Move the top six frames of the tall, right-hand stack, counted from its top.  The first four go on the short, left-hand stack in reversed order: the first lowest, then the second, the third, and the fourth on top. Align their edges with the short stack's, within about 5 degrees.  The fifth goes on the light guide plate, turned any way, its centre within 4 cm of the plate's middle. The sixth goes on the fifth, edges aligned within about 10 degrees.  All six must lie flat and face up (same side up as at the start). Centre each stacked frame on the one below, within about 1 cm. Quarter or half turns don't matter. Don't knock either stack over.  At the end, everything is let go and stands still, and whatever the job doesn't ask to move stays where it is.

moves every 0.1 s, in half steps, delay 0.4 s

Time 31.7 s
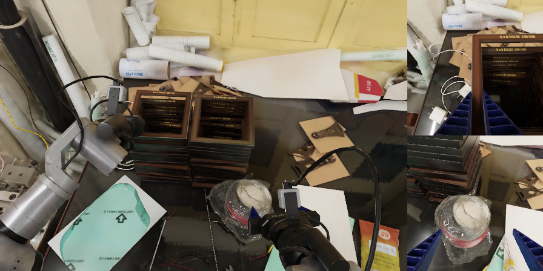C555 R548694331488559580599502513104e555689226 L450683392505561579600500494017e413643282

L500516497
L500516497
L501514499
L501510499499498501523
L499506499499498501523
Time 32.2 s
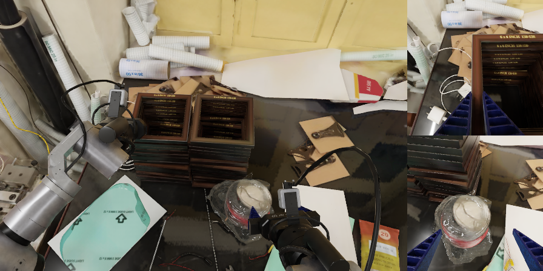C555 R548694331488559580599502513104e555689226 L450686392505561579600500494017e414645282

L500504497500500500517
hold
hold
hold
hold
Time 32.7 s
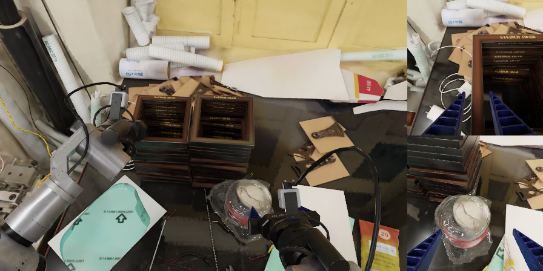C555 R548694331488559580599502513104e555689226 L450688392504561579600500495038e414645282

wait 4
L500482500
L500464500
L520434496
L539420492
L562440491
L572470489500504500500
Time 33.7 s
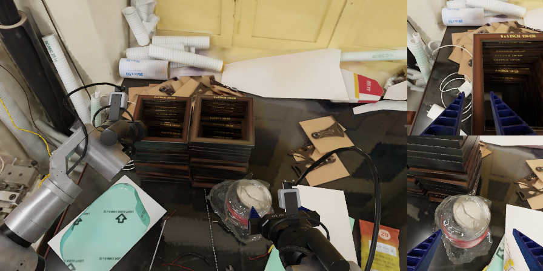C555 R548694331488559580599502513104e555689226 L449687392504562579600500495039e414645282

L576488487
L573488490
L574492489
L572494489
L544496493e534506504
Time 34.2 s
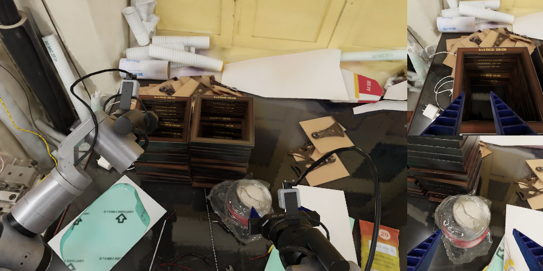C555 R548694331488559580599502513104e555689226 L461675389505562579600500494039e419640285

L542496495e534506501
L553500491500500500500
L566496489
L544496493
L534496495
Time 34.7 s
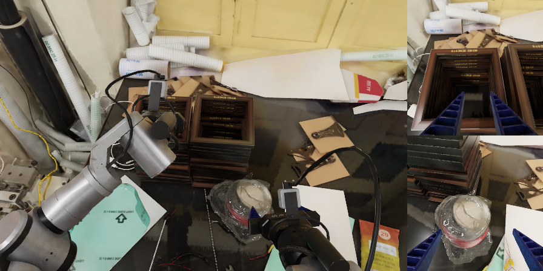C555 R548694331488559580599502513104e555689226 L477673387505561579600500493039e430640287

L530496497
L531498495500502500500
L521498497
L518498498
L517496499
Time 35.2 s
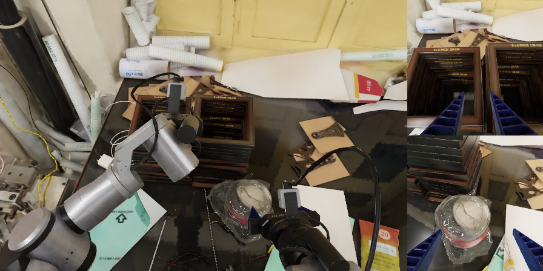C555 R548694331488559580599502513104e555689226 L490673385506561579600500493039e439639288

L514498499
L511498499
L511496499
L511496499
L511498499
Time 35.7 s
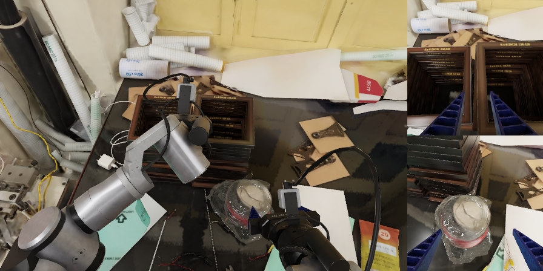C555 R548694331488559580599502513104e555689226 L494673384506561579600500492039e442639288

L507498498
hold
hold
hold
hold
